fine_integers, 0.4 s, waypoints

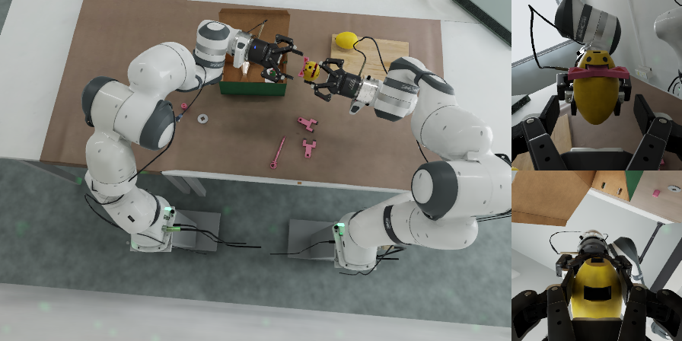R 463 -147 247, 27 96 -2, -89 24 -38, 56. L 465 -102 276, -32 -95 1, -89 30 -34, 79. Camera -141 -8 1182, 26 1 -97, 8 -100 1
46306,-14680,24734,-12176,10869,7085,5584,46537,-10230,27578,7407,-15384,12324,7909

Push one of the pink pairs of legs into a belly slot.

46300,-14673,24744,-12167,10859,7068,1578,45690,-13345,27520,7544,-15380,12384,7971
